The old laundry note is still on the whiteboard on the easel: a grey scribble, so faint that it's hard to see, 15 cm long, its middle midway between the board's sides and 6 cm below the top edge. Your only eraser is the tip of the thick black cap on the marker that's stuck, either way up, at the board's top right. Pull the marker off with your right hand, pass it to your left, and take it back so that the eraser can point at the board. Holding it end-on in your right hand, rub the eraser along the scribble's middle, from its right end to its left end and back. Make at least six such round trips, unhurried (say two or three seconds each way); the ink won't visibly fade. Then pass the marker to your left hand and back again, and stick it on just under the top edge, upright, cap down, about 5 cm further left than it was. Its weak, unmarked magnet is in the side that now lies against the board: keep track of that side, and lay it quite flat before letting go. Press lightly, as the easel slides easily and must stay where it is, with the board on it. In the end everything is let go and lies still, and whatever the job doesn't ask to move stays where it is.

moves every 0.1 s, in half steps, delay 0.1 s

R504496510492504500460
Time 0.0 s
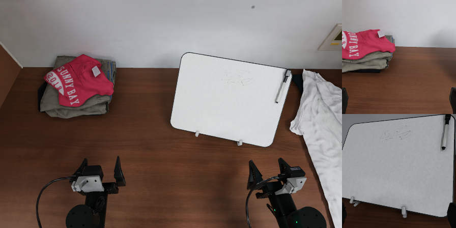C561 R570657296486508599598511513095 L445657299492506600600494508095

R511492521484506499460
R524476543476512499460
R533440560478514499472
R535430560486516497484
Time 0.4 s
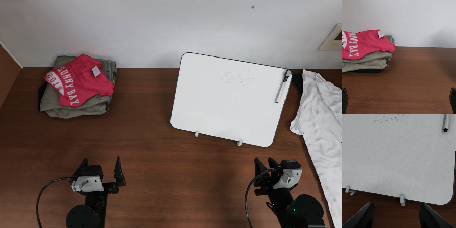C561 R572660301488526596599514509031 L445657299492506600600494508095

R537432564488516497500
R541434570488516497500
R546434578486516495500
R546438580484516495500
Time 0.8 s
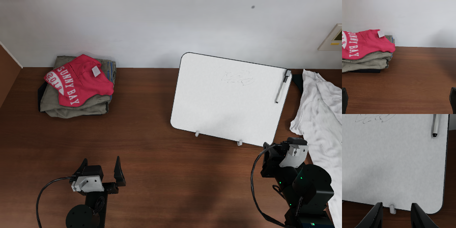C561 R577654311494539592599514500028 L445657299492506600600494508095

R546438580484516495500
R546434582484516495500
R548438584484516495500
R548436588486516493500
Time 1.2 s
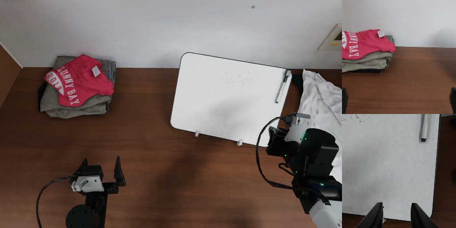C561 R582651323500556583599513491028 L445657299492506600600494508095

R550440586488516493500
R550450588486516493500
R550456588486516493500
R546460584486514495500
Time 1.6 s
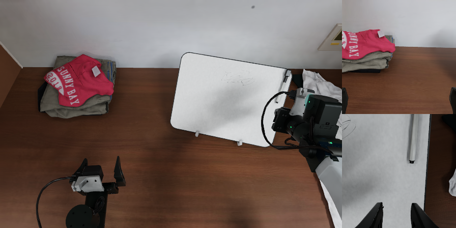C561 R588648336506568573598509484028 L445657299492506600600494508095

R539462562494512494500
R533470554500512494500
R528478549500510496500
R526486547500508496500
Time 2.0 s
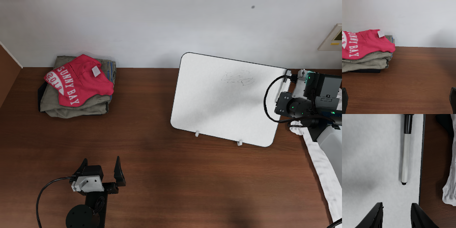C561 R591647345510572568598506480028 L445657299492506600600494508095

R526488541500508498500
R524484535500508498500
R524480533502508498500
R522480531504508498500
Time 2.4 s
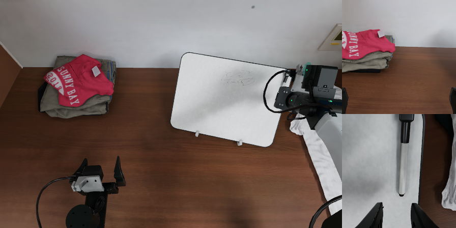C561 R593648349511575565598505479028 L445657299492506600600494508095

R521482529504508498500
R521484529502508498500
R519484529502508498500
R519482523504506498500
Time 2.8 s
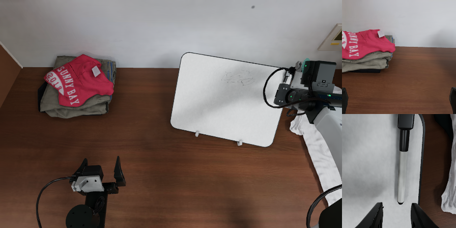C561 R594649351511576564597504478028 L445657299492506600600494508095

R517480517506506498500
R517478515506506500500
R515478515506506500500
R515476515506506500500
R515478515506506500500
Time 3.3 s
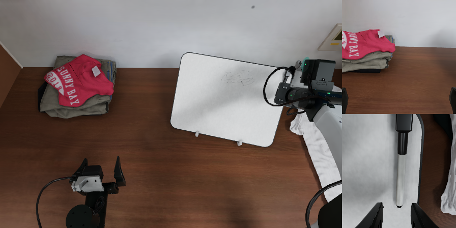C561 R594649352512576564597504477028 L445657299492506600600494508095

R513482511506506500500
R506492506
R504498504
R502498504
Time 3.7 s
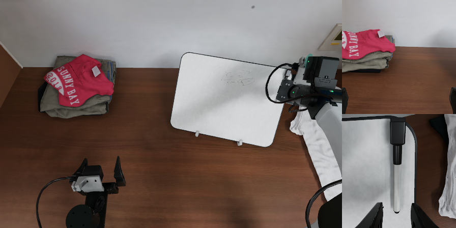C561 R595647353513575565597504475028 L445657299492506600600494508095

R500496504
R500496502
hold
hold
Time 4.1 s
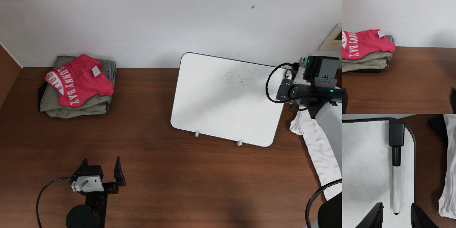C561 R596647353514575565597504475028 L445657299492506600600494508095

hold
hold
R502508508
R505518518
R505528524
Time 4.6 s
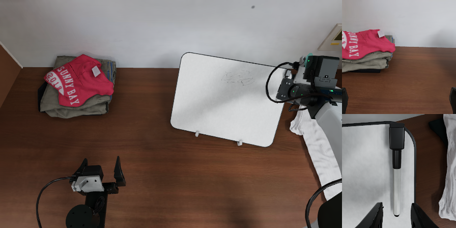C561 R596647355514574566597505475028 L445657299492506600600494508095

R505532522
R505524518
R505514516
R505510516
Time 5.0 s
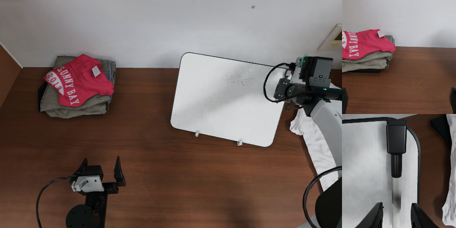C561 R597652358514575565597504474028 L445657299492506600600494508095

R503508512
R501512512
R503512512
R503512512
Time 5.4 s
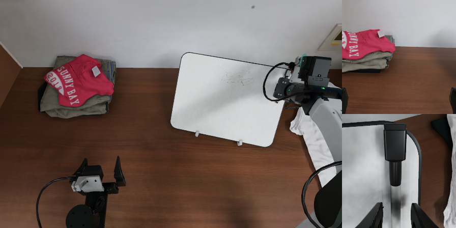C561 R597653360514574566596504474028 L445657299492506600600494508095

R500508508
R500504506
R498500504
hold
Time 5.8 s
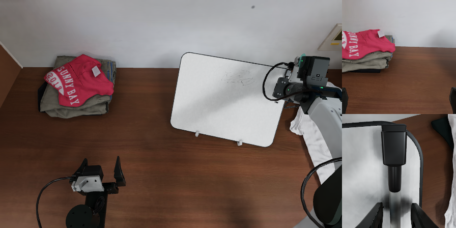C561 R598654361514574565596504474028 L445657299492506600600494508095

hold
hold
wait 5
R498502500500498500478
R498502500500498500478
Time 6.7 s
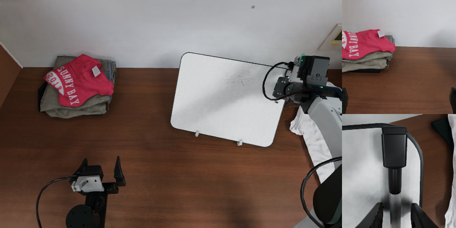C561 R598654361514574565596504474012 L445657299492506600600494508095

R500502500500498500492
hold
hold
hold
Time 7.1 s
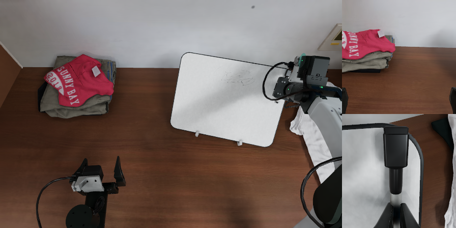C561 R598654361514574565597504475009 L445657299492506600600494508095

R498496494
R496492490
R485480477 L506496504498506498460
R472470465 L510492508498512496460
R450462452502498500500 L527484517494524492467
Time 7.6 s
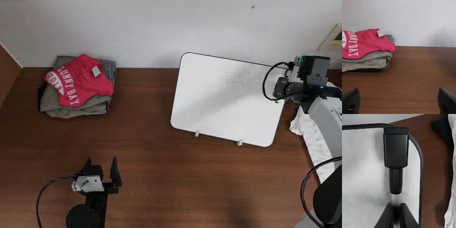C561 R598654360514575565597504475009 L445658300493508599600494507056

R429452443506496500500 L541468524496534490484
R431458447506496502500 L543458522498534490493
R429472449506494504500 L551442526502534490500
R429490449504492504500 L558436531504534490500
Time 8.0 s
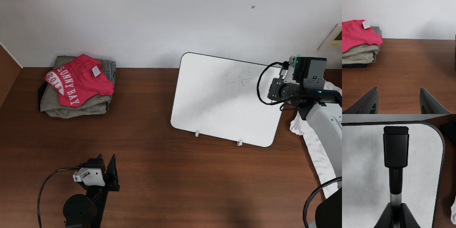C561 R588647355510572569598505480009 L450658303507515599599489495040

R415496450506488504500 L562432537502536490500
R438492461506492504500 L547446526504528492500
R438492461506492504500 L551442530504526492500
R432494459508490506500 L562436535504530492500
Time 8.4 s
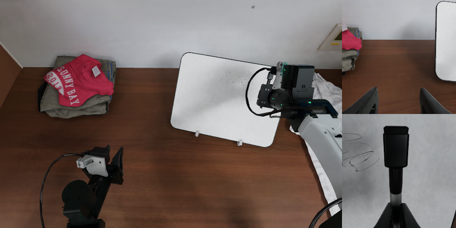C561 R577646351504569572599507487009 L457654308520518596597485482040

R414496454508486506500 L570426545504532490500
R436496461506490504500 L550438534506524492500
R438496463506490504500 L552442534504524492500
R432500461506490506500 L560438537504528490500
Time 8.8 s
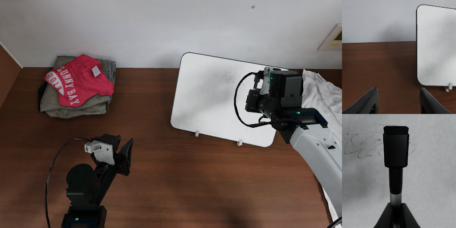C561 R566645348497566575600509497009 L465649314533520592594480471040

R416502456508486506500 L572430545504532490500
R438502463506490504500 L556440531504526490500
R442504463506492504500 L558442531504526490500
R436504463506490504500 L564438537504528490500
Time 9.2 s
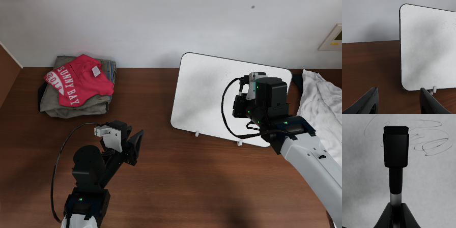C561 R554645345488562578599511506009 L473646320545522587588475461040

R420506458506486504500 L576436544503532488500
R444504463504492504500 L558444531504524490500
R446506465506492504500 L559450529504526490500
R440506465508492504500 L568450535502530490500
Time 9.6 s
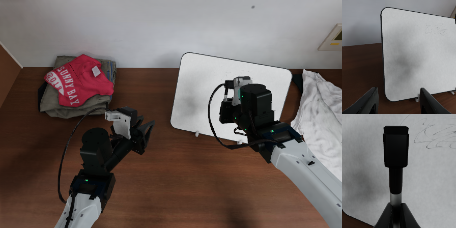C561 R542646342480558579598512515009 L482641326556522580582471451040

R422508460508486504500 L580452542499534488500
R448510464504492504500 L561456529504526490500
R452510466504492504500 L563460527503528488500
R446512467506488504500 L574462530501534486500
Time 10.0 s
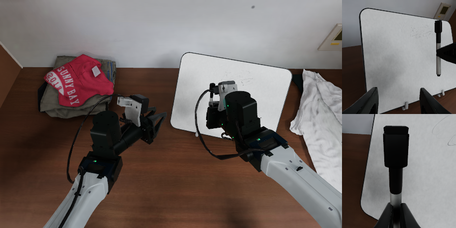C561 R531646340472553580596513524009 L491639331566522572574466442040

R442512465506486504500 L574464530499534488500
R446518467506482504500 L575470526497538486500
R454522468506482502500 L573470523499540486500
R463526470502482500500 L565476519499536486500
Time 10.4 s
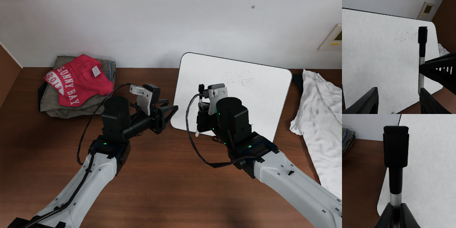C561 R522645338463544582593514534009 L502639338579521558561458432040

R469530471500482498500 L557478513501532488500
R477528475500484498500 L551474510502528490500
R481532475498486498500 L547474510502524490500
R483534475496488496500 L538476508504520492500
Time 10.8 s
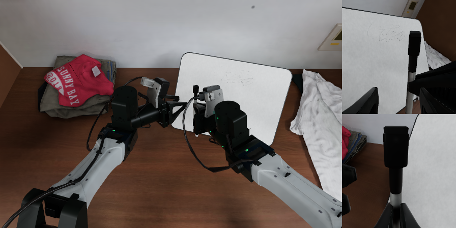C561 R519644337458541581591514540009 L508639340585519549552455428040

R487532477494492496500 L534480508504514494500
R489530479494494496500 L530478509506510496500
R491530480494496496500 L531476511506508496500
R493530480494496496500 L529476513508506496500
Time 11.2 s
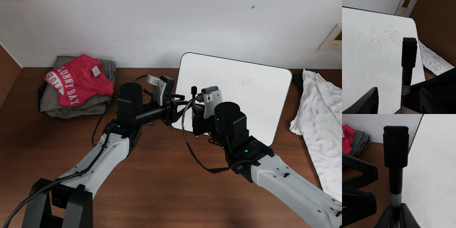C561 R518645337457541580590514541009 L511639340587518546549453426040

R493530480494496496500 L523478511506506496500
R493528480494496496500 L521482511506504496500
R495520484 L521482513506504498500
R498510490 L519482511506504498500
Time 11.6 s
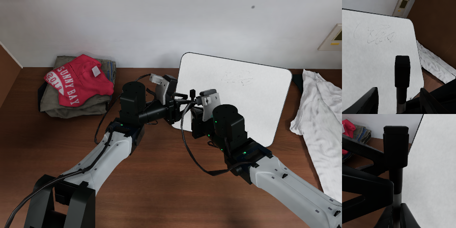C561 R517648335456543579589514543009 L513639341588517545547453426040

R500504494 L515480511506502498500
L510480510506502498500
L510480510506502498500
L511480512506502498500
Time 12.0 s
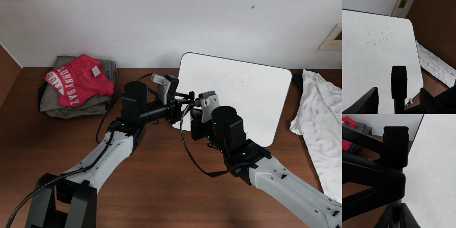C561 R517648335456544578589514543009 L514639341588517544547453425040

L511480512506502498500
L508486508
L504492504
R502496500 L502496502
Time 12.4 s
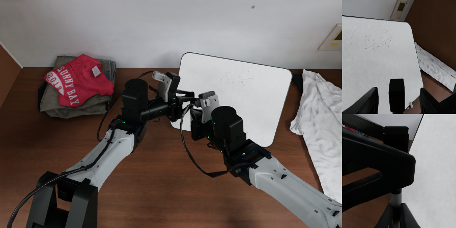C561 R517649334456544578589514543009 L515637342588516544546454424040

R502496500
R502496500
R502496500
R502496500
R502496500
hold
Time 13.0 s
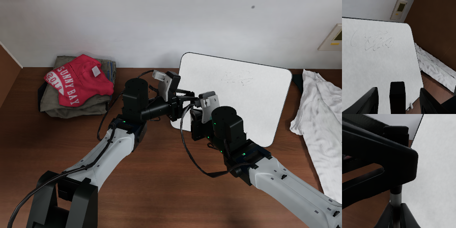C561 R517648334456544578589514543009 L515637342588516544546454424040

hold
hold
hold
L500500498500500500466
L500500498500500500466
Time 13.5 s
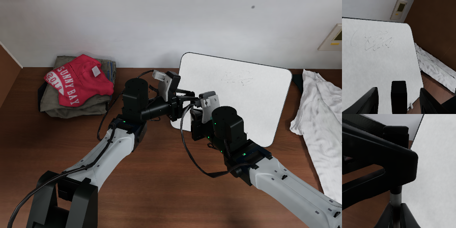C561 R517648334456544578589514543009 L515637342588515544546455424019

L500500498500500500487
hold
hold
hold
R500500500500500500527
